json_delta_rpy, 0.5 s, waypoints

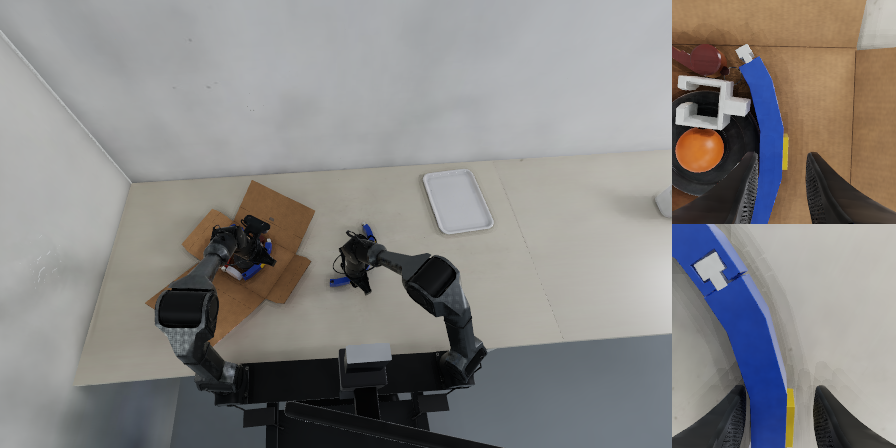R 279 -56 27, -1 -1 -100, -91 -41 2, 39. L 352 235 91, 21 -15 -97, -55 -84 0, 28. Camera -99 27 1070, 49 -3 -87, -7 -100 0

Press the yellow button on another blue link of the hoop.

{"right": {"position": {"x": 9.0, "y": -3.0, "z": 45.7}, "rotation": {"roll": 0.8, "pitch": -0.9, "yaw": 3.5}, "grip": 0.41}, "left": {"rotation": {"roll": 0.0, "pitch": 0.0, "yaw": 0.1}, "grip": 0.27}}
